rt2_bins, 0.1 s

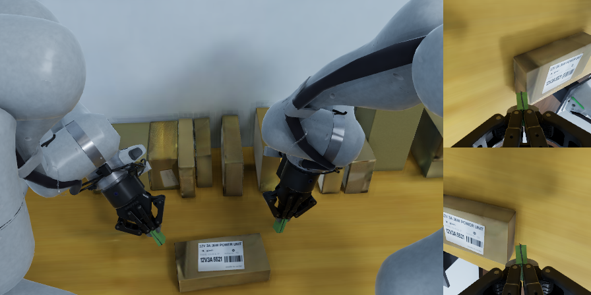R 357 -115 83, -19 29 -94, 20 -92 -33, 0. L 340 151 78, -32 -52 -79, 12 -85 51, 0. Camera -330 53 892, 77 -4 -64, -6 -100 0

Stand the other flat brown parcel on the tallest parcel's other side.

0 128 129 125 128 128 128 255 128 128 125 128 128 128 255
